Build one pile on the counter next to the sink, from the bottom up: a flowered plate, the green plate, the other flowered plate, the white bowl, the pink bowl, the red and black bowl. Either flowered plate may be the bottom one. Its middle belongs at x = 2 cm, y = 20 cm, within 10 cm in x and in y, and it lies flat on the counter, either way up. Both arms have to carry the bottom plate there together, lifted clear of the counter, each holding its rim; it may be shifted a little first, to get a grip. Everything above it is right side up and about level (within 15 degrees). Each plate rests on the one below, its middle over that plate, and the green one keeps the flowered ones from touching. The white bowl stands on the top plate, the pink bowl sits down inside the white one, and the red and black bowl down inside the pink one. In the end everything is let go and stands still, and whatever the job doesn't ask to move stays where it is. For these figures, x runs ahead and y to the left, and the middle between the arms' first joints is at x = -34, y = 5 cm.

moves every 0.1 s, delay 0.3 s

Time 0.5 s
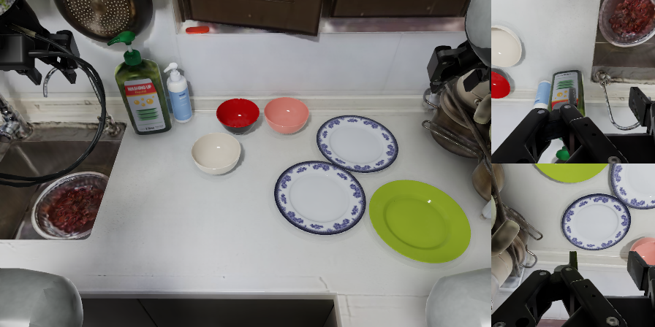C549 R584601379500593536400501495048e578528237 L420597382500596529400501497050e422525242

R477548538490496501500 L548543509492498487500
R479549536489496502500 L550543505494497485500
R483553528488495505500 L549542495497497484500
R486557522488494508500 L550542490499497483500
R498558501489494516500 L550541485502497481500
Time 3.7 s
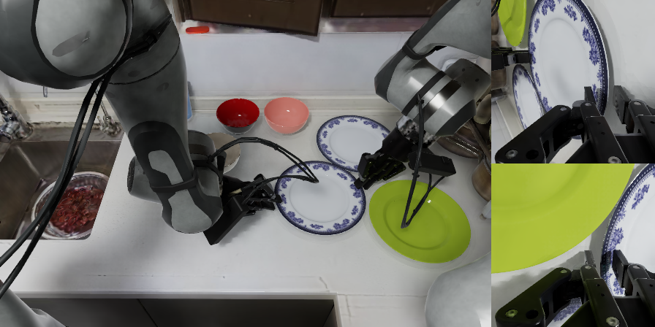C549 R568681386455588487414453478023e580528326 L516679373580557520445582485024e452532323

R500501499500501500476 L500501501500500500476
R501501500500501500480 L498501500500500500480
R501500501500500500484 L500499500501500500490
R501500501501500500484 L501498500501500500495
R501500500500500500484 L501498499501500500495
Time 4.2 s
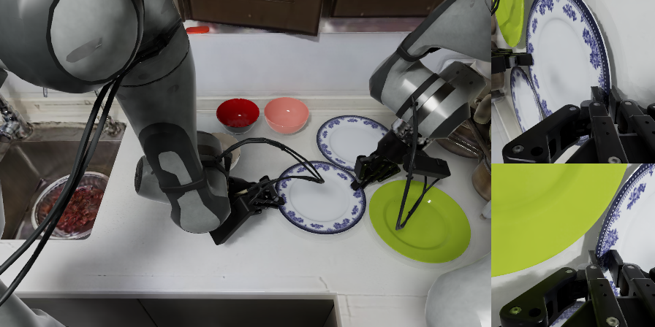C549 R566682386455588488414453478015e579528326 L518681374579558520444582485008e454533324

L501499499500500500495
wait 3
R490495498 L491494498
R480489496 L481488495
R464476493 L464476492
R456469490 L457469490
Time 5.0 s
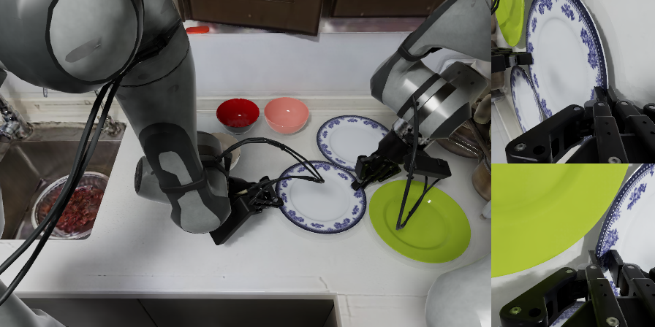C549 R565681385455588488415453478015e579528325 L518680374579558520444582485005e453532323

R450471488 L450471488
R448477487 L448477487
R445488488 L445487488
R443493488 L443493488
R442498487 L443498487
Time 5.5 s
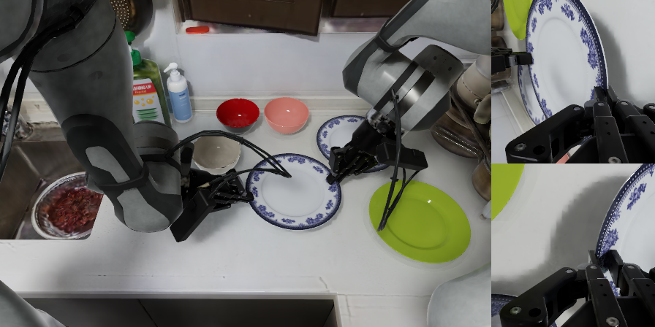C549 R545669381455588487415453478015e573522314 L498668369579558521444582485005e440522313

R443499487 L443499487
R444502488 L444502488
R444506489 L445505488
R448513490 L448512489
R452518490 L452518490
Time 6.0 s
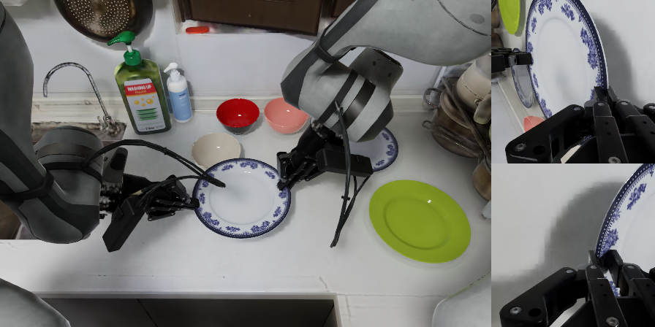C549 R515667374455588488414453478015e565521310 L468665362579558521444582485005e426518307

R463520493 L463520493
R472518496 L472518495
R488509499 L488509498
R497502500 L497502499
L501498500
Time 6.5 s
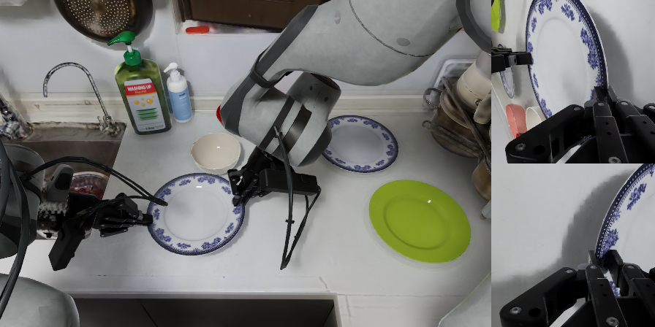C549 R491674369455588487414453478015e557526316 L444673357579558521444581485005e420522315

hold
L501500498
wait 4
R499508501 L500507499
R499515501 L500515499
R499517501 L500518500
R500513502 L500514501
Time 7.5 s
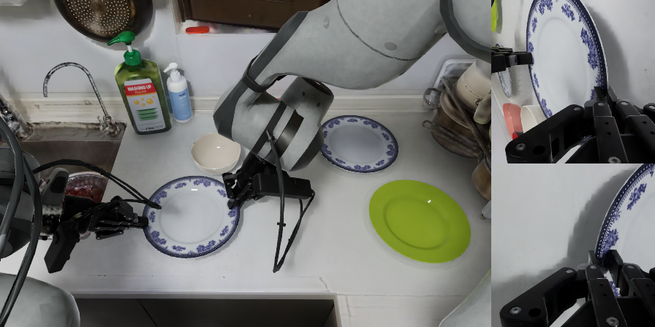C549 R489676368455588488414453478015e555527319 L442674357579558520444582485005e419524319

R499504502501500500514 L500504501501500500515
R499500502 L499501500501500500515
L499500500500500500513
R499501498500500501495 L498501501
R499501498499500500489 L498501502
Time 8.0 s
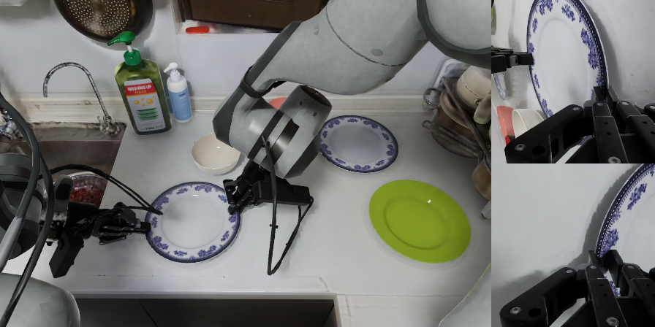C549 R489681369455588488414453478019e554530323 L442679356579557520445582485011e420528326

R500501498500500500493 L498501502
hold
hold
hold
hold
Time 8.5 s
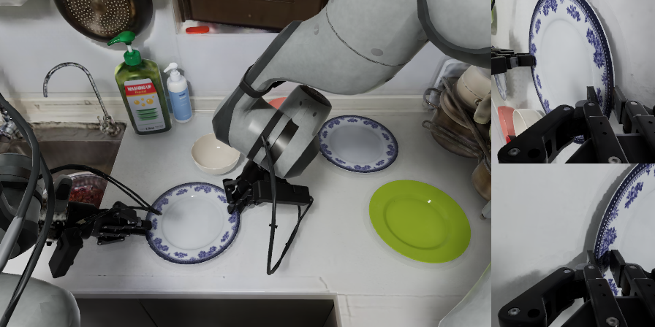C549 R489681369455588489414453478018e554530322 L442679357580557520445582485019e420527326

hold
R507491502 L490494498
R515481504 L479489495
R527465510499504499500 L479481495
R534456515498509498500 L489478497
R541458524498517496513 L519484506500502500509
R546464529497523494513 L540490513500503500509
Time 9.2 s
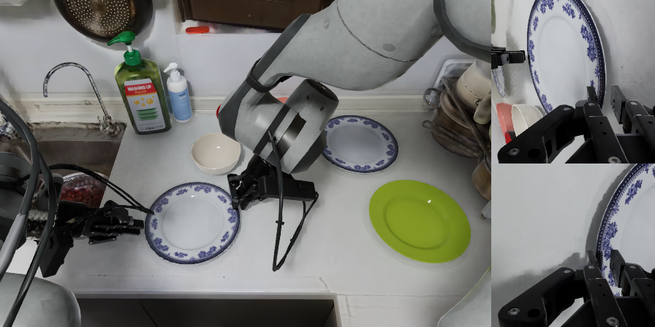C549 R493676371455589490414454479018e556527319 L436677356579558520444582485019e419526323

R550473533497524493509 L560495516499503501506
R551476534497524494500 L563495517500502501500
R553482536497524494500 L564494515500502500500
R553487537497524494500 L563495513
R553488538497524494500 L563497511500502501500
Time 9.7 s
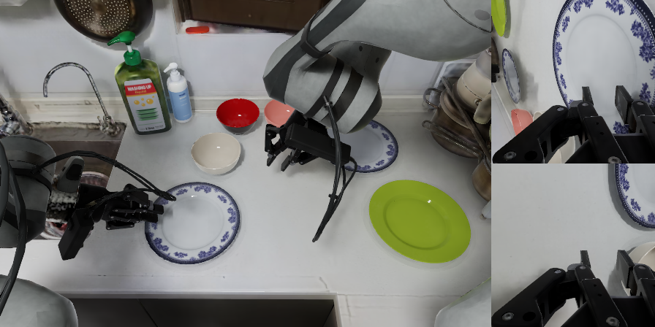C549 R517657387461592503409461515032e566519304 L453670361580557517444582488029e423521315

R553487538498524494500 L565499508
R552485538497524493500 L565500505500502501500
R551484537497524493500 L565501504500502500500
R541486530498518495500 L565501502500502500500
R530489521498513496500 L565502501500502501500
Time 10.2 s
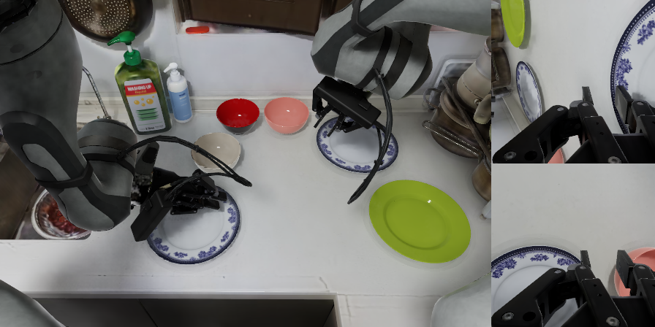C549 R546649408475596515423471557032e571518305 L488668367581557514444582490028e435521313

R512495509498507498500 L564502497500502501500
R503498502 L564501496500502500500
L563501492500502500500
L563500490500502501500
L563500487500502501500
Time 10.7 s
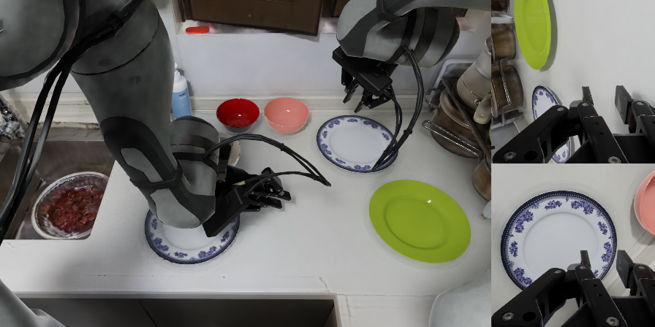C549 R561644420486597517438478575032e574519308 L519668367581557510443582492028e448525314

L562501485500502501500
L545510492
L530517498e518519513
L511512502e508512511
L503503503
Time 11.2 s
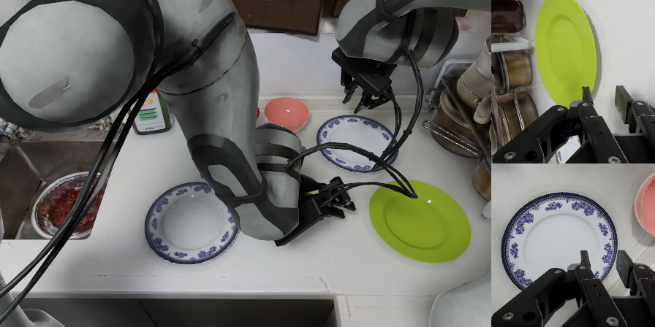C549 R561644419486598517438478575032e574519308 L556668359582558506443582495028e462532315

L499497501
L499498499
hold
hold
hold
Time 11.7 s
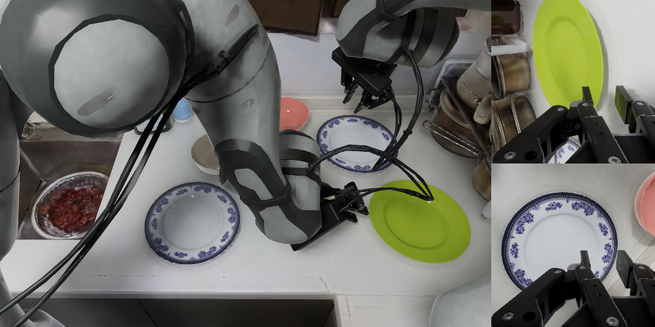C549 R561644419486598517438478575032e574519308 L561671359581558506443582494028e466536318

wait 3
L506505501
L512509501
L519514502
L521515503
L518512504
L514510503
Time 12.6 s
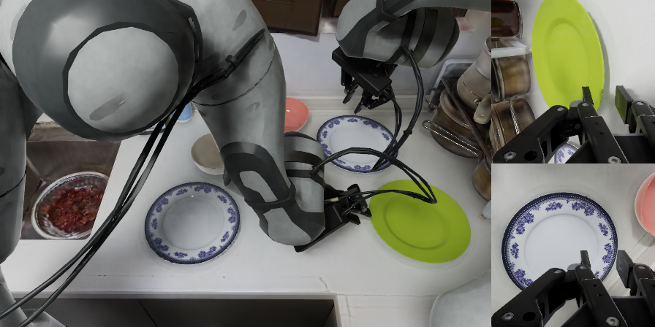C549 R561644419486598517438478575032e574519308 L564673359582558506443582495028e468538319

L512507503
L513505502
L513504502
L512503502
L507502502500500500472
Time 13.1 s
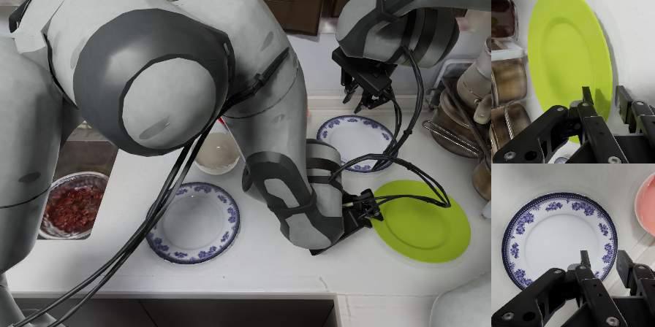C549 R561644419486598517438478575032e574519308 L572678360582558506443582495028e473544321

L503501501500500500472
L500501500500500500476
L500500500500500500485
L500500500500500500495
L500501500500500500495
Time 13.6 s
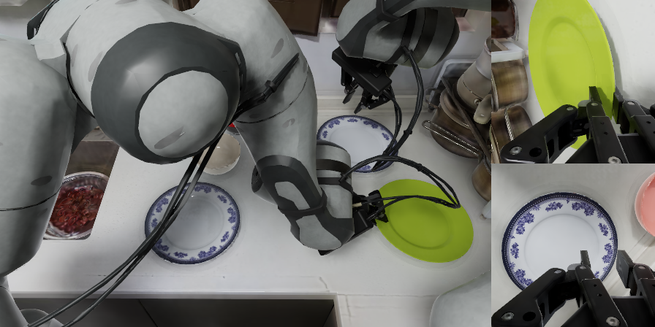C549 R561644419486598517438478575032e574519308 L576679360581558506442582495010e475546321

L500501500500500500495
hold
L491495504501500495495
L482489508501500490495
L469479512501500486495
L465473513501500485500
L459466508501500489500
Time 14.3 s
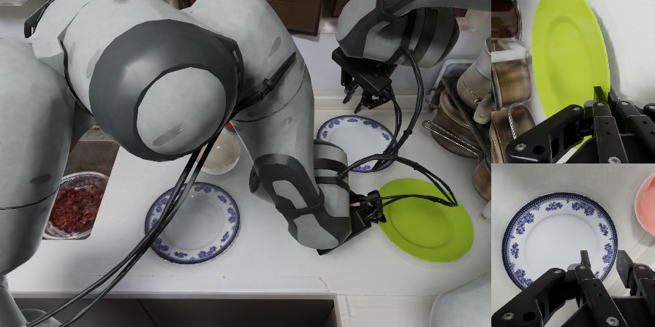C549 R561644419486598517438478575032e574519308 L574678361584554506446584496005e473545322

L454461505501500493500
L447459500
L443461497
L439470496
L438472496
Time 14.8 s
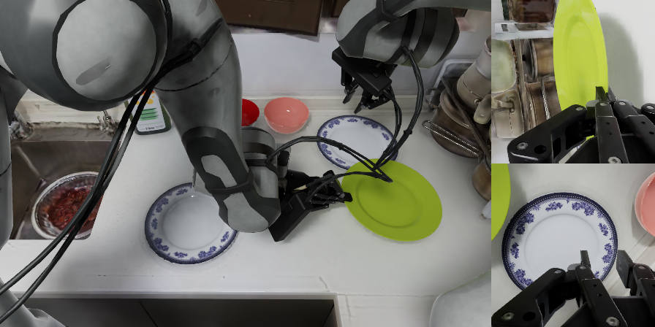C549 R561644419486598517438478575032e574519308 L553663366592538508462592497002e458534321

L436478496499501500499
L435481496
L435487496
L435491496
L434498496
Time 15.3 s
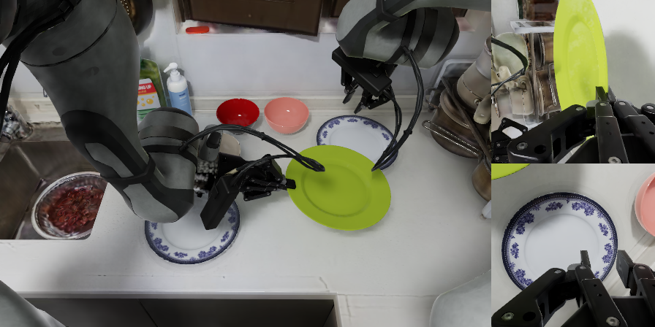C549 R561644419486598517438478575032e574519308 L519650365592539507461592497002e439521309

L434500497
L435506497
L437510497
L438517497
L439520498
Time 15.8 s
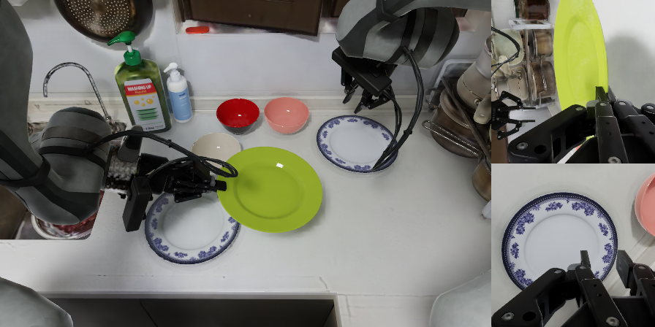C549 R561644419486598517438478575032e574519308 L484650363592540507460592497002e426518305

L442524499
L445526499
L465525500
L481522501
L497511502e496508511
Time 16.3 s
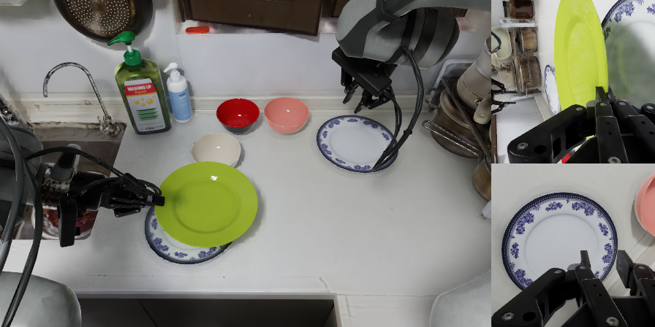C549 R561644419486598517438478575032e574519308 L451661361592540507461592496002e418524319

L500502503e496501500
L500495503
L500496500
L502498500
L501498500
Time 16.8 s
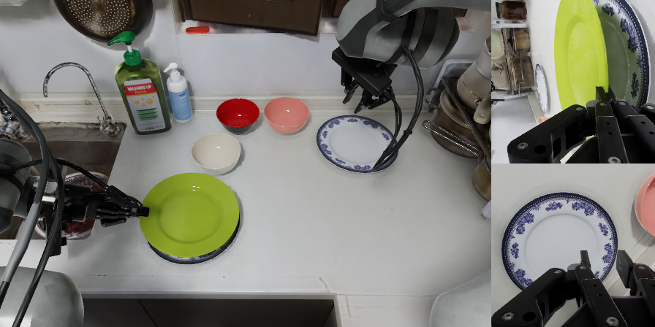C549 R561644419486598517438478575032e574519308 L443670361592539507461592497002e414531330

L501498501
hold
hold
hold
hold
L499509501500499502499
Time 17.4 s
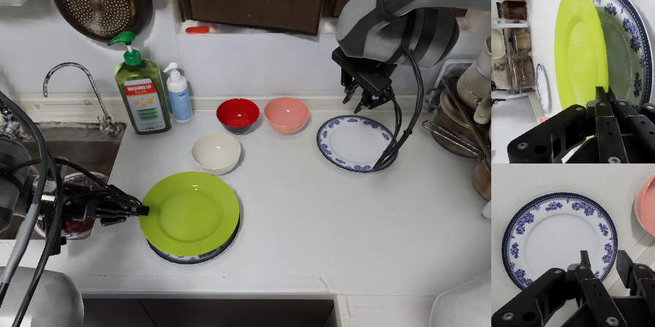C549 R561644419486598517438478575032e574519308 L443669361592539507462592497002e414531330

L498518503
L499519502
L501515502
L500505502501501500517
L500501500501500501517
L499500500500500501514
hold
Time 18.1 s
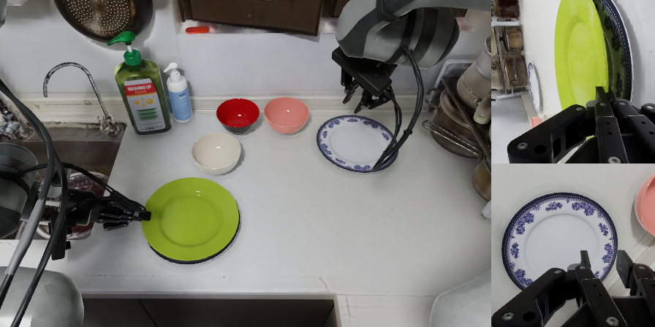C549 R561644419486598517438478575032e574519308 L443675361591540507460592496003e415535335

hold
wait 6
L500501500499500507500
L499502500499500515500
L500499500499500521500
L500498499499499522500
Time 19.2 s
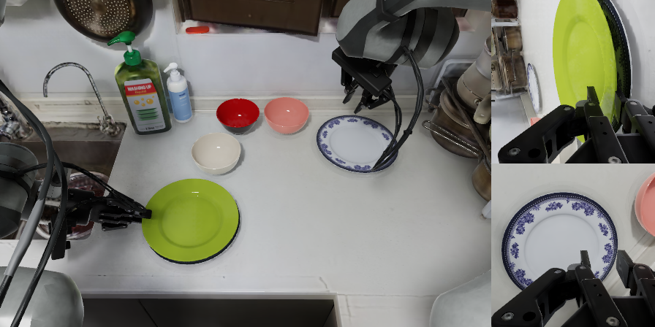C549 R561644419486598517438478575032e574519308 L442676361590542507458591496019e415533333

L491499498499499513500
L484497497500499504500
L478485498
L481471500
L496464513500500499510
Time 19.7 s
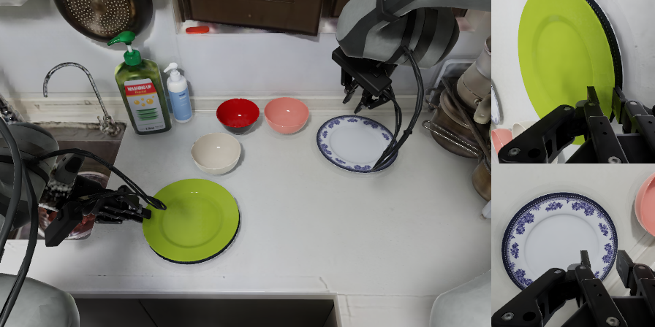C549 R561644419486598517438478575032e574519308 L440676361574567506433574495019e421523317

L504469521499500498510
L523477535499500497507
L537479543500499497500
L550486544500498497500
L552492540500498497500
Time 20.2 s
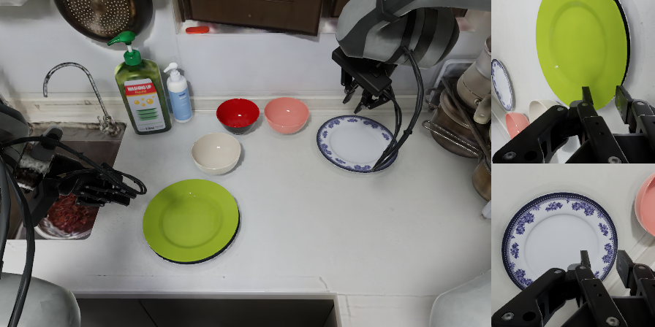C549 R561644419486598517438478575032e574519308 L436662368575565506435576495029e418519308

L554497538500498497500
L555497537501498497500
L557499535501498497500
L557501534500498497500
L557502534500498497500
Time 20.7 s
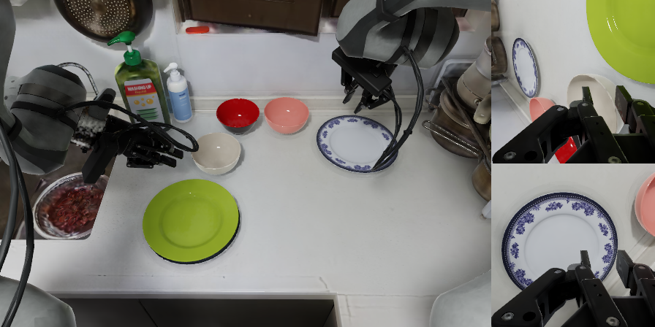C549 R561644419486598517438478575032e574519308 L462655390579561508440579494029e426521314

L557502534500498497500
L558503532501498497500
L559505531501498497500
L560510527500497497500
L561513524500498497500
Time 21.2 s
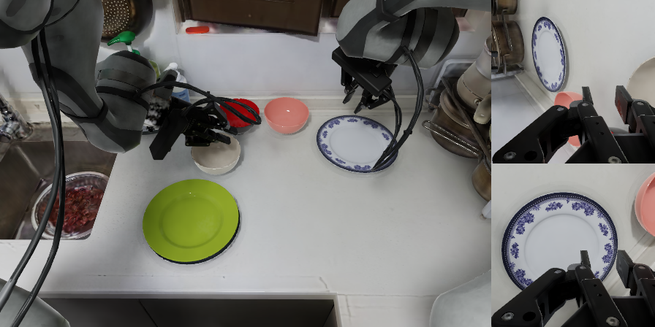C549 R561644419486598517438478575032e574519308 L493655407582556510444583493029e437528324

L559522513501498497500
L556528505501498497500
L539530500e515525517
L526526502e510522515
L508511504
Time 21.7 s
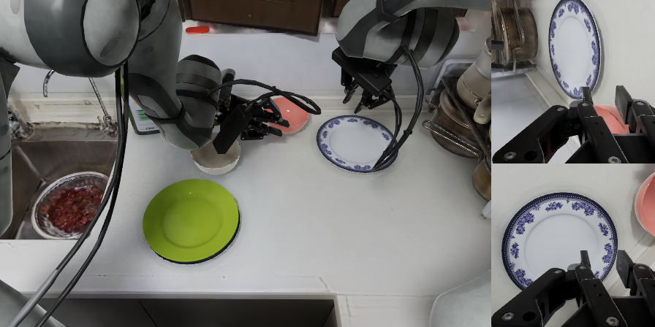C549 R561644419486598517438478575032e574519308 L525663417585551513450586492029e450540335

L501503502
L499497501
hold
hold
hold
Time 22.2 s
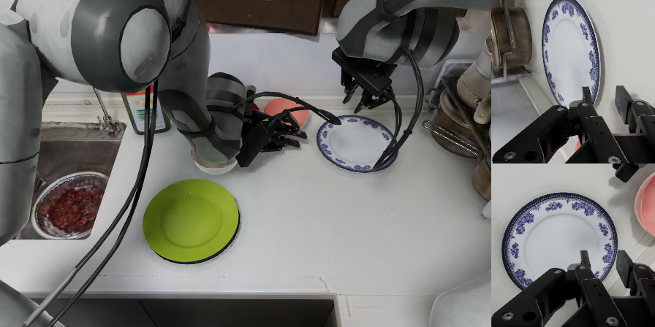C549 R561644419486598517438478575032e574519308 L535671418585550513450586492029e454548340

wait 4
L508505501
L516509503
L524515505
L525516507
L520512506
L516509505
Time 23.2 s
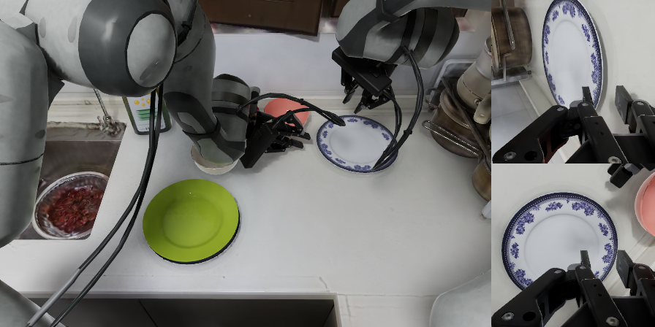C549 R561644419486598517438478575032e574519308 L539673418585550514450587492029e456550341

L513506503
L512506503
L511505503
L509504503
L508503503
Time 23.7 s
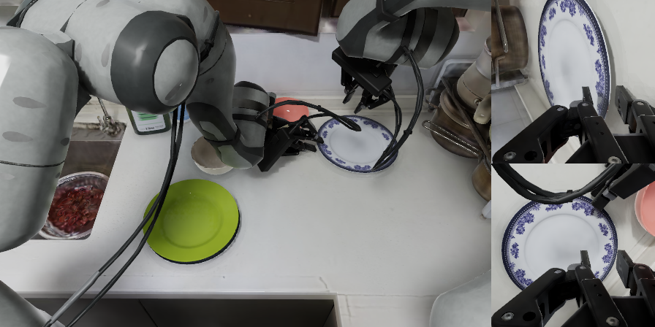C549 R561644419486598517438478575032e574519308 L548679420585550514450586492029e461557343

L509503502
L506503501500499500472
L502502501500499500472
L500501500500500500475
L501499501500500499485
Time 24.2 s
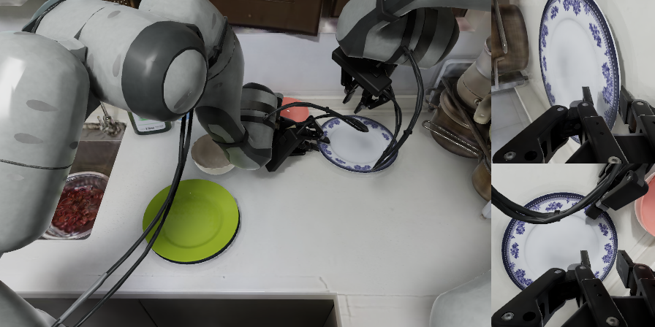C549 R561644419486598517438478575032e574519308 L552680421585550514451587492027e463559343

L501499501500500500495
L500500501500500500495
L500500500500500500495
hold
hold
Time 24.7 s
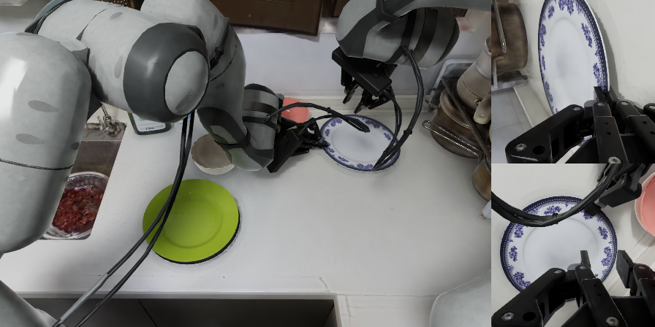C549 R561644419486598517438478575032e574519308 L552680421585550515451587492005e463559343

L500492492500500495495
L500484484501500490495
L497472475503500484496
L494466471503500483500
L479466465502501489500
L464468462501502495500
L453472460500502498500
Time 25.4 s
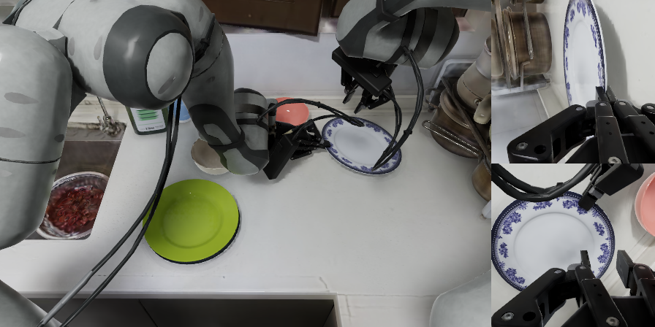C549 R561644419486598517438478575032e574519308 L552673414592536515465593494002e458554342

L451475460500503498499
L448481463500503499499
L447481464500503499499
L444485467
L443488469500502499499
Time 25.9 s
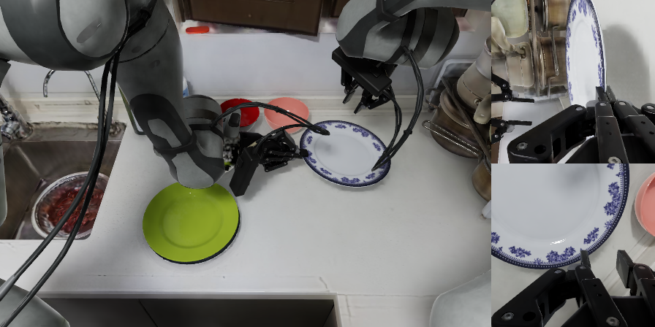C549 R561644419486598517438478575032e574519308 L532660394595530512471596496002e446537334

L442492472500503499499
L441493474500504498499
L440496476500503498499
L440498478500503498499
L439500481
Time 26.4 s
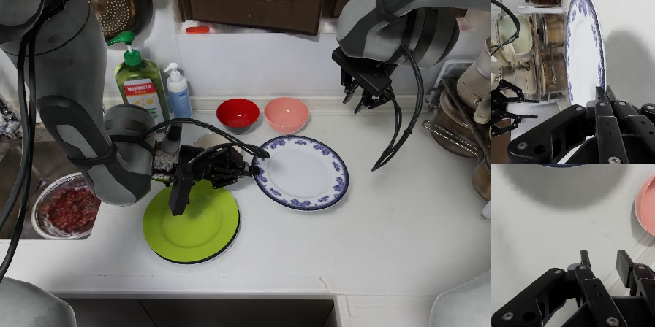C549 R561644419486598517438478575032e574519308 L501656377595530507470595497002e433527324

L439501483500503499499
L438505486500503499499
L438506489500503499499
L442508494500503498499
L446508496500503498499
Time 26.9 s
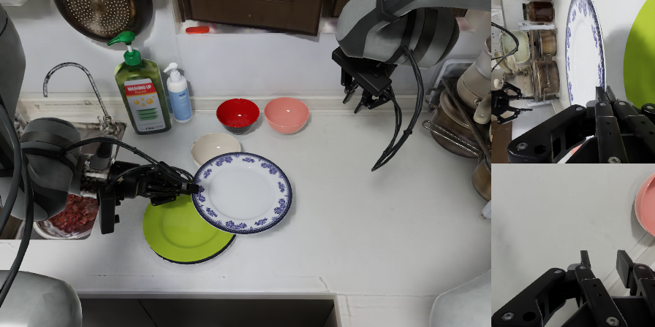C549 R561644419486598517438478575032e574519308 L468658366595531503469595499002e421526324

L465512499
L481515500e486516517
L497509499e493508508
hold
L500495501
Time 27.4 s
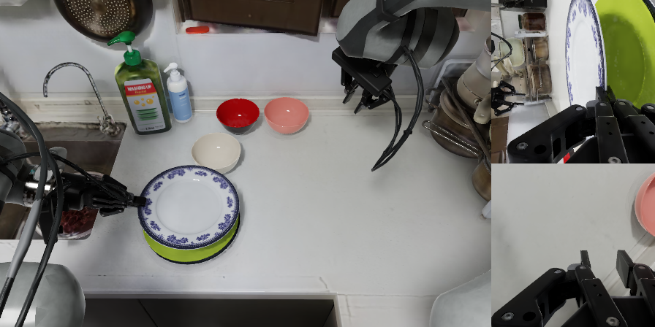C549 R561644419486598517438478575032e574519308 L442665363595530499470595500002e411533332

L501495501
L501496500
L501497500
hold
hold
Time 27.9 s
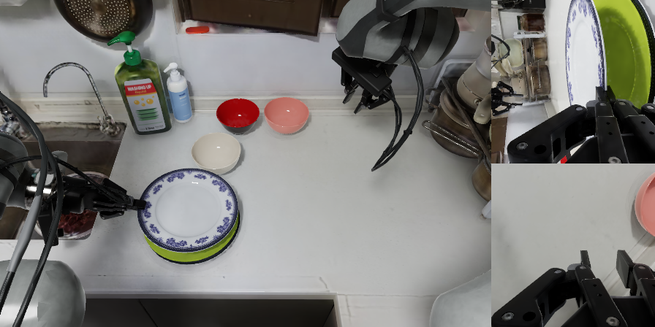C549 R561644419486598517438478575032e574519308 L442666363596529499471596500002e409535334

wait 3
L501509498500500501499
L501518497500500502499
L501520498
L502514501
L500505503501500500515
L500502501501500500515
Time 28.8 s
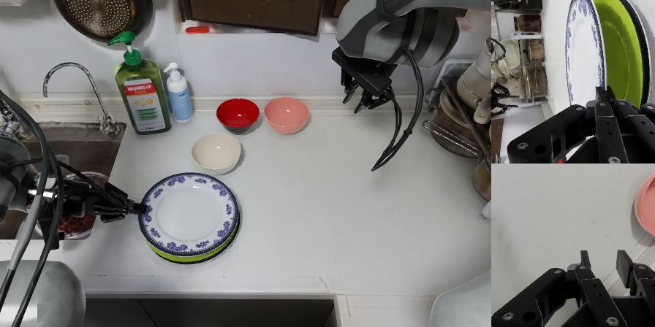C549 R561644419486598517438478575032e574519308 L442670362595531499469595500002e409536335

L500501501500500500512
hold
hold
hold
hold
